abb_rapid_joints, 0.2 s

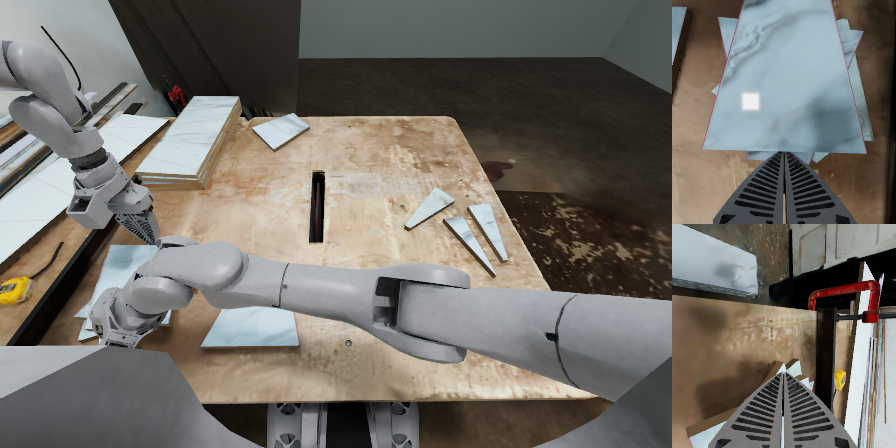R joints -37 18 -81 -72 -60 7 50, 84 482 80, 1 71 -71, -1 71 71, 0. L joints -41 61 142 -71 68 -65 0, 314 489 87, -3 0 -100, 0 100 0, 0. Base. Head 0 48. Camera -107 24 635, 66 0 -75, 0 -100 0
T_ROB_R: MoveAbsJ [-37.2,18.2,-81.3,-72.3,-60.4,6.8,49.6], vmax, fine, tool0;
T_ROB_R: g_MoveTo 0.0;
T_ROB_L: MoveAbsJ [-41.5,60.5,141.6,-70.7,67.6,-65.2,0.3], vmax, fine, tool0;
T_ROB_L: g_MoveTo 0.0;
Set_base [0.0,0.0,0.0];
Set_head [0.0,48.5];

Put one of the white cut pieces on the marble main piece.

T_ROB_R: MoveAbsJ [-35.8,17.8,-82.0,-72.2,-60.0,4.9,49.0], vmax, fine, tool0;
T_ROB_L: MoveAbsJ [-42.4,59.1,145.0,-70.3,66.1,-65.4,1.1], vmax, fine, tool0;
Set_head [0.0,48.4];
